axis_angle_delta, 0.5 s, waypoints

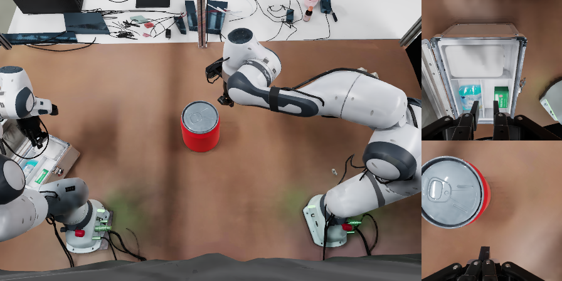R 372 -100 331, -1 -1 -100, 63 -78 0, 0. L 263 700 210, -38 18 -91, -43 -90 0, 22. Camera -181 3 1245, 40 -2 -92, -2 -100 1

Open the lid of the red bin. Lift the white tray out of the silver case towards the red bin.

right position: -2.9 9.3 -2.7; rotation: 0.03 -0.05 1.00 6.7; gripper: 0.0
left position: 0.0 0.0 0.0; gripper: 2.2
